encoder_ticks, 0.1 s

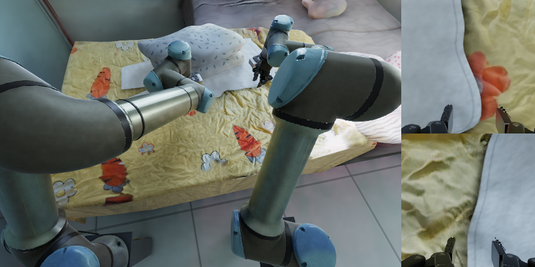R joints 73 -50 78 -118 -91 56, 725 -378 34, 0 0 -100, 95 31 0, 42. L joints 53 -58 93 -125 -90 -145, 593 19 34, 0 1 -100, -95 -31 0, 50. Camera 75 4 751, 45 -7 -89, -8 -100 4
2884,1482,2933,703,1017,2687,42,2647,1384,3108,625,1029,401,50

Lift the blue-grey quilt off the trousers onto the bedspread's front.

2885,1482,2933,702,1017,2688,83,2646,1384,3107,625,1029,400,88
